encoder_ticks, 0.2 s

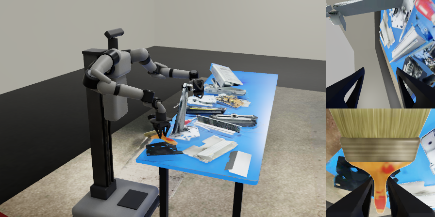R joints -36 75 -46 -120 -37 -19 -69, 443 -257 74, 10 -7 -99, 58 81 0, 28. L joints -8 55 2 -95 -49 -67 -1, 522 226 180, 44 -86 -25, -4 26 -96, 63. Torso joints 589. Base. Camera 1027 -1792 830, -33 88 -34, 94 35 0
1637,2902,1525,688,1628,1833,1261,28,1956,2677,2074,967,1491,1287,2037,63,589,0,0,2048

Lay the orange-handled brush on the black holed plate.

1630,2877,1565,787,1665,1735,1254,0,1956,2677,2074,967,1491,1287,2037,63,589,0,0,2048
